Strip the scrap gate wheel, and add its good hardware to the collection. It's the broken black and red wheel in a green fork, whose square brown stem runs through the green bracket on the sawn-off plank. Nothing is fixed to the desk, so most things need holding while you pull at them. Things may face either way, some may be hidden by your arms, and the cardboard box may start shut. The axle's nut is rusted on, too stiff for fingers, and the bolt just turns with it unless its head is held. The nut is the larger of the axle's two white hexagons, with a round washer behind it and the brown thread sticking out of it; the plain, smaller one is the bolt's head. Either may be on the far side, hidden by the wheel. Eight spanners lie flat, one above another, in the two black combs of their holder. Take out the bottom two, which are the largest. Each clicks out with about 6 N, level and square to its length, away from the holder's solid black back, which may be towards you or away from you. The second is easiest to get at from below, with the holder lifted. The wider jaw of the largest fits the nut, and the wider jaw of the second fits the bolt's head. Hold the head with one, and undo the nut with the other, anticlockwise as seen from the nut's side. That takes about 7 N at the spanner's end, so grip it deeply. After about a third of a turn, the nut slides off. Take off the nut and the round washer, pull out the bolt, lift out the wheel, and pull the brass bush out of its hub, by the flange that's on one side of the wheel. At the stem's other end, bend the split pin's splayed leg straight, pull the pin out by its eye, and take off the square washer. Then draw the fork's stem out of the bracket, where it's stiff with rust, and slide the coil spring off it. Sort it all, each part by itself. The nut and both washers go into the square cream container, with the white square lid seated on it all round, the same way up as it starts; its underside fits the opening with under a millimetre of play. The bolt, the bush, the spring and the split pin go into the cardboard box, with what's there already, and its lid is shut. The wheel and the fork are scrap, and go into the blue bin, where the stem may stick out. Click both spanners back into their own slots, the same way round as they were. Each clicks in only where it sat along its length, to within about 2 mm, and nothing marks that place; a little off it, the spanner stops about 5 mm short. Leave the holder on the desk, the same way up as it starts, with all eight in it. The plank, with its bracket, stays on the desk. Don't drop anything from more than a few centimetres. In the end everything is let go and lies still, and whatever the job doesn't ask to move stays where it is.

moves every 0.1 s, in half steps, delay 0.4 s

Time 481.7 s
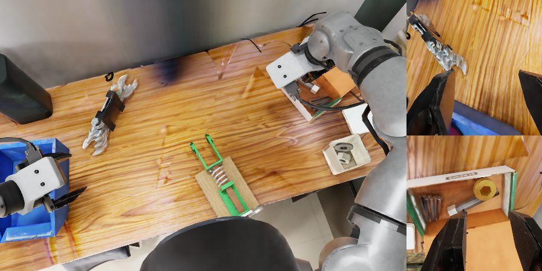C572 R549653334500598520451483585038e561589284 L446645282554572545542523412058e431595216

L533500507507520504500
L533498509507522504500
L535498509507522506500
L539498508506524508500
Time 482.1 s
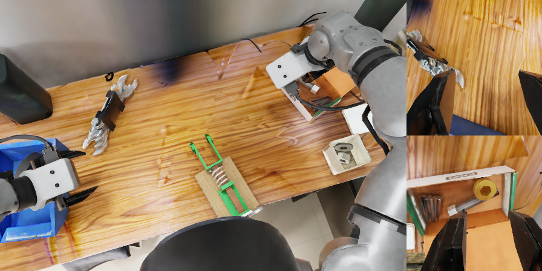C572 R549653334500598520451483585038e561589284 L451646282557572541532526409058e430596219

L537498508506524508500
L531498508505518505500
L529498508502518507500
L531498506502522509500
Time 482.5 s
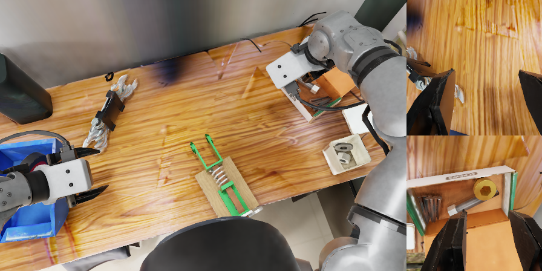C572 R549653334500598520451483585038e561589284 L457647283559572536521529407058e430597221

L538500506501526511500
L535500507501524511500
L535500507501524511500
L535500507501526513500
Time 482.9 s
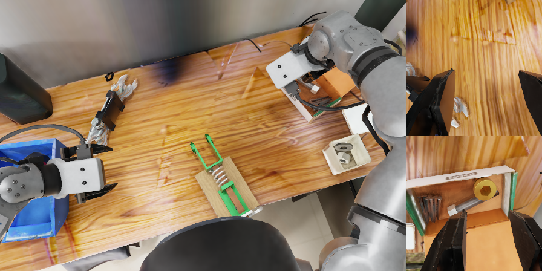C572 R549653334500598520451483585038e561589284 L462647284560574530510531405058e430597225

L535498507500526515500
L529498506501522513500
L529498506499522512500
L531500506499524512500
